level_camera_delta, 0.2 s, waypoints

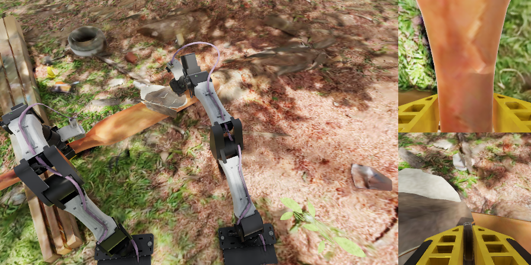R -116 724 761, -54 62 56, 71 -2 70, 8. L -495 753 446, 11 97 20, 61 9 -79, 47. Camera 918, -1 82 57, 100 1 0

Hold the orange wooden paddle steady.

R504529503494498499492 L500500500500500500492
